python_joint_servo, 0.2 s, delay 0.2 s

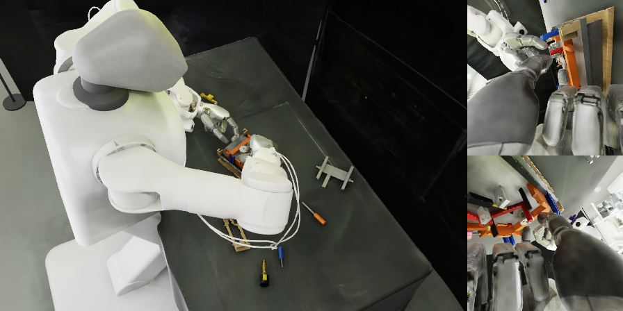R joints 99 -39 -44 99 -77 -22 3, 389 -19 85, -15 48 -87, -91 -41 -7, 21, tips -48 -81 197, -44 -108 196, -27 -77 97, -8 -79 92, 11 -86 81. L joints 80 -52 -37 105 -25 -32 16, 370 56 80, -1 -93 -37, 87 18 -47, 21, tips -46 78 194, -47 107 193, -27 78 98, -5 79 94, 13 85 84. Camera -59 -776 1223, 29 53 -80, 89 -46 1
right.servo_j([1.724, -0.688, -0.762, 1.726, -1.340, -0.387, 0.055])
right.gripper.move(0.021)
right.move_thumb(-0.048, -0.081, 0.197)
right.move_index(-0.044, -0.108, 0.196)
right.move_middle(-0.027, -0.077, 0.097)
right.move_ring(-0.008, -0.079, 0.092)
right.move_little(0.011, -0.086, 0.081)
left.servo_j([1.394, -0.906, -0.639, 1.827, -0.439, -0.558, 0.279])
left.gripper.move(0.021)
left.move_thumb(-0.046, 0.078, 0.194)
left.move_index(-0.047, 0.107, 0.193)
left.move_middle(-0.027, 0.078, 0.098)
left.move_ring(-0.005, 0.079, 0.094)
left.move_little(0.013, 0.085, 0.084)

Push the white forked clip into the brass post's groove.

right.servo_j([1.889, -0.820, -0.791, 1.799, -1.313, -0.264, -0.080])
right.gripper.move(0.024)
left.servo_j([1.626, -0.927, -0.777, 1.974, -0.757, -0.552, 0.126])
left.gripper.move(0.036)
left.move_thumb(-0.049, 0.073, 0.196)
left.move_index(-0.049, 0.114, 0.195)
